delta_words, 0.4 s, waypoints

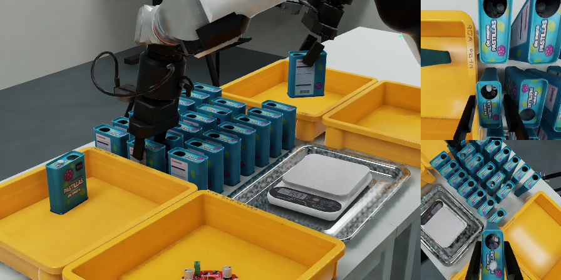R 208 452 1465, -53 85 -7, -15 -1 99, 34. L -126 581 1267, -31 93 21, 59 1 81, 43. Camera 668, 0 41 91, 100 0 0

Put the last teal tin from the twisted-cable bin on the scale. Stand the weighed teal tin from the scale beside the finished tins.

R right 9 down 21 near 168 ccw 8 close 10 L right 1 up 61 tipaway 0 close 3
